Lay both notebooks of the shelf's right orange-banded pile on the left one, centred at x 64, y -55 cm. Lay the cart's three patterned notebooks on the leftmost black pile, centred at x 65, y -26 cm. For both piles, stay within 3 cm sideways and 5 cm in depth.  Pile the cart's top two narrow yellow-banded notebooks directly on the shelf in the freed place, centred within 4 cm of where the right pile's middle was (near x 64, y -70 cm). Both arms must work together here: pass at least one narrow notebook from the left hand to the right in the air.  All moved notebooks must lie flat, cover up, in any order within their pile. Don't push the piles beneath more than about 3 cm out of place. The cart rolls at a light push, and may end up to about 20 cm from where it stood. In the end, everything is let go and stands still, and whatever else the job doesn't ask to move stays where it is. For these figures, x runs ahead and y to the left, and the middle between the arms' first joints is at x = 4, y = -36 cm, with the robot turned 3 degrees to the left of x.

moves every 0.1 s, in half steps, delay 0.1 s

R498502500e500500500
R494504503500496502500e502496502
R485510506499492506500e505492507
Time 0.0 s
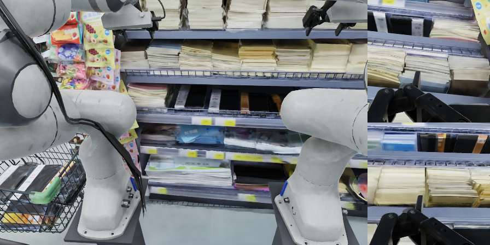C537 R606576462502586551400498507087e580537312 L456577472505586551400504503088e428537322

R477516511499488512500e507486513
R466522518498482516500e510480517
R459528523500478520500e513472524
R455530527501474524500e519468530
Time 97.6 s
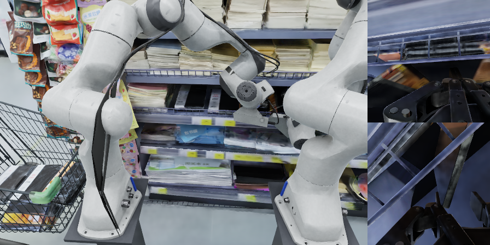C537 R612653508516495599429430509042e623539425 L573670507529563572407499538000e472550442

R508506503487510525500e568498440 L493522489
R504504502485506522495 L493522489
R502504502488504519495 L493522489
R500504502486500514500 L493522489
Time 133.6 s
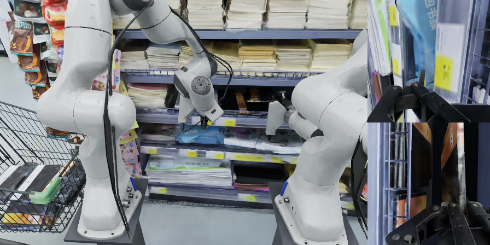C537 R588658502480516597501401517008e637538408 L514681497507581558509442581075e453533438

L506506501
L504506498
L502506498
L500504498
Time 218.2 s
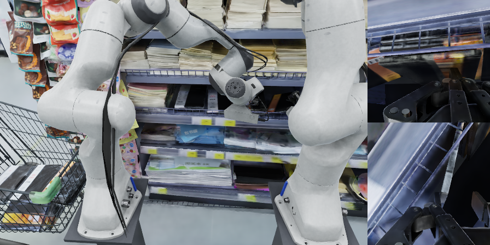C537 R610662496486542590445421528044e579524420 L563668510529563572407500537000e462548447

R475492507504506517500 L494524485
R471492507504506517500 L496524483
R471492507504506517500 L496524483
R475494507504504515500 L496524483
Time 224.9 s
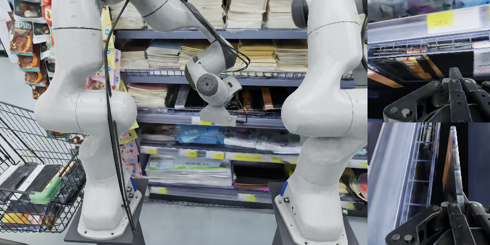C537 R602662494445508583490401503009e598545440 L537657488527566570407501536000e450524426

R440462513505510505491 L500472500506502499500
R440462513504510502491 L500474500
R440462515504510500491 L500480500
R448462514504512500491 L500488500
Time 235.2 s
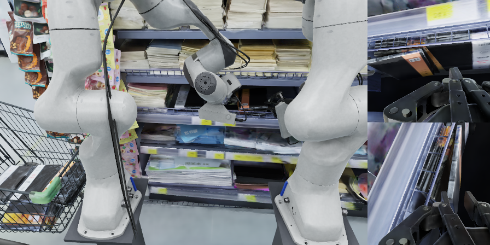C537 R583663495455538580472408528027e584523419 L536652488528564571407500537000e449522423

R537444440493502511511
R547428429495502511508
R537438444497502510506
R526452465499502508500
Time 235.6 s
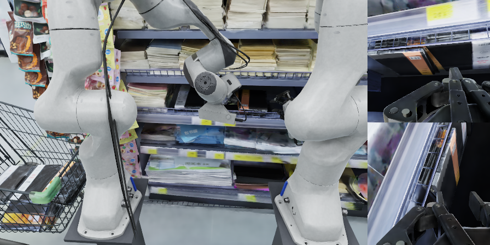C537 R587659488454540579474409531039e588519412 L536652488528564571407500537000e449522423

R512470483499502508500
R505486493497500506500
R504496496496498504500
R508500499496498504500
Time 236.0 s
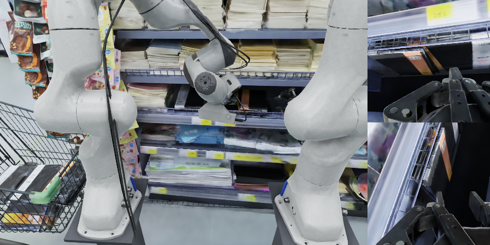C537 R589653484455538580476408531040e592515403 L536652488528564571407500537000e449522423

R510498501
R512498503
R509498507
R507498507
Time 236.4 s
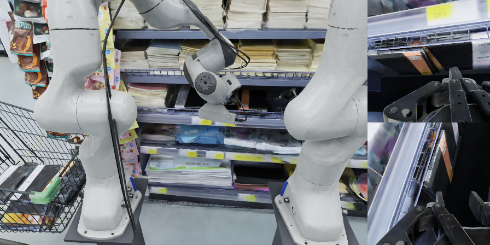C537 R589653483453539579477408532040e592515403 L536652488528564571407500537000e449522423

R502500504
hold
hold
hold
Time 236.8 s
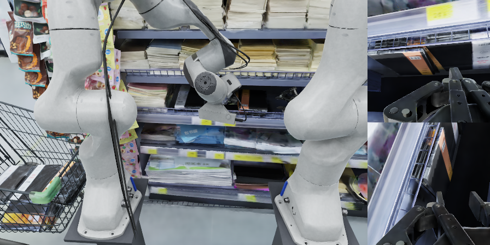C537 R590653484453539580478408532040e592515403 L536652488528564571407500537000e449521422

hold
L476492485490494503517
L451482470479490506517
L438472464475488507514
L424460463473486507522
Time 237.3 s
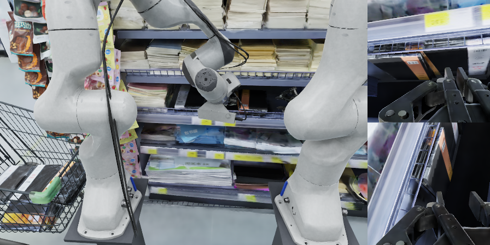C537 R590653484453539580478408532040e592515403 L534653486526568569406501534012e449521421

L414454458471486509517
L416458458473486509514
L412458457473486509522
L416464460475488507517
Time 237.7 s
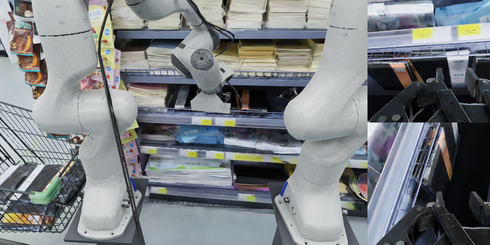C537 R590653484453539580478408532040e592515403 L525649480518580558404502527035e447515409

L431470468483490506514
L433472472485492504505
L427472467483492506517
L416470460479490506517
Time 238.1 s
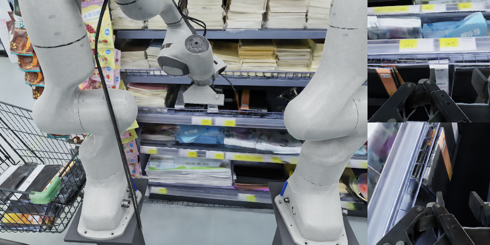C537 R590653484453539580478408532040e592515403 L515645475511587548402502519052e447511394

L412468457477492505514e442492396
L405468452477492503507e425494402
L397470450477492505500
L401474450477492503500
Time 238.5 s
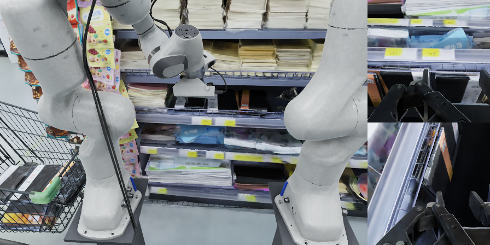C537 R590653483453539579478408532040e592515403 L502641471506593537401501512070e441510380

L405478454479494504500
L406482459482494502500
L404484460484496502500
L429490467488498501500
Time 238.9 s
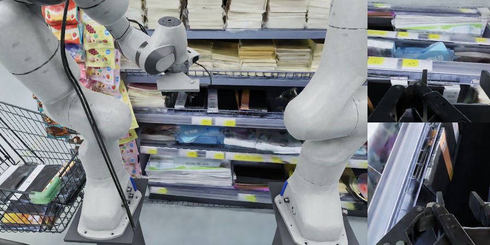C537 R590653483453539579477408532040e592515403 L487638466503596528400501507071e430511370

L431490468488498501500
L427490467486498500500
L415490468484496500500
L433492474488498501500
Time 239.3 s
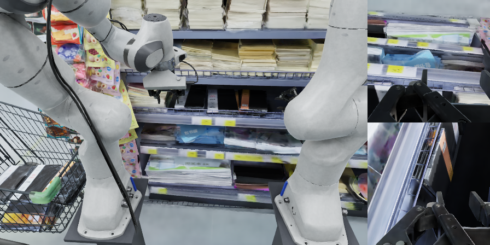C537 R590653483453539579477408532040e592515403 L475637463501598522400500504071e423513363

L429490473488496501500
L422490475488496501500
L409490473486494500500
L424492481488496501500
